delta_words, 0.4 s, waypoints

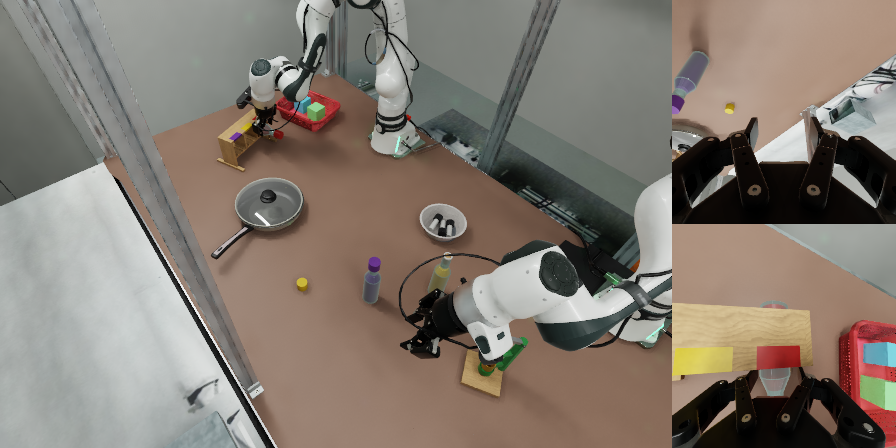R -300 1013 1400, -12 95 30, 50 -21 84, 68. L 152 781 365, -49 86 14, -29 -1 -96, 59. Camera 1100, 0 76 65, 100 0 0

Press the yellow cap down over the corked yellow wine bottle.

R right 9 up 58 near 31 ccw 4 tipright 1 close 1 L right 0 close 1
